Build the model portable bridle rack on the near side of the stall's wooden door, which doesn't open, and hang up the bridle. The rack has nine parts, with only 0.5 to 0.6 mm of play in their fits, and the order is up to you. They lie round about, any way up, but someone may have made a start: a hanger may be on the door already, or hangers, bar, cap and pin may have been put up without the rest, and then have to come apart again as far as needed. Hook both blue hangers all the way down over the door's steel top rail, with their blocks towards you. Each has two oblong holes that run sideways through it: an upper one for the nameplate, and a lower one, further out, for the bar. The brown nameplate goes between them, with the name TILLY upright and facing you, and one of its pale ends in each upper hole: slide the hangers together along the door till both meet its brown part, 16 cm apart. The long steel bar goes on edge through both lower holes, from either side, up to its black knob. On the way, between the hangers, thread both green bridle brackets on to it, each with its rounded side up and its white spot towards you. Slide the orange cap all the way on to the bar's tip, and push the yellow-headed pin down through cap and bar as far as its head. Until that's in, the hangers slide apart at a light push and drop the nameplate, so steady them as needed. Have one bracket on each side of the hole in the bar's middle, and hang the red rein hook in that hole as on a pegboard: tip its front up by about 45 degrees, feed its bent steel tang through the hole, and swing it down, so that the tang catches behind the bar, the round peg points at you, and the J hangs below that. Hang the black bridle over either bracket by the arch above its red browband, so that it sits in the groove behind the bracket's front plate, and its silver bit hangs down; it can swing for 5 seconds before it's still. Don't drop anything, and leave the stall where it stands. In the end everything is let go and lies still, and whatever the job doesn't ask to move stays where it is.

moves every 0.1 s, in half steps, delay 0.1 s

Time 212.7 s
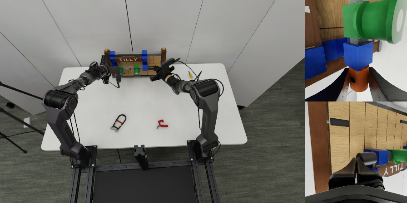C562 R504692415447526581416502445000 L435697412499572569509569428028

L528494505503506498500
L528496505503506498500
L528496505503506498500
L527494503503506498500
L527494503503506498500
L527494503503506498500
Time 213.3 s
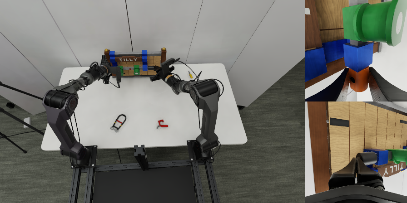C562 R504692415447526581416502445000 L435697412499572569509569428028

L525494504502506499500
L523496503502506499500
L523494503502506499500
L522494502503506498500
L522494502503506498500
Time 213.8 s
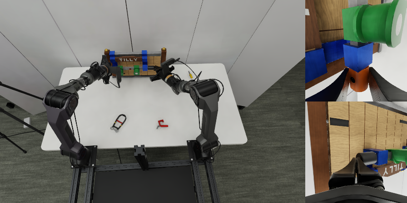C562 R503692415447526581416502445000 L435697412499572569508569428028

L512498500502502499490
L500502500500500500490
hold
hold
L502500499500502500516
L502500499500502500516
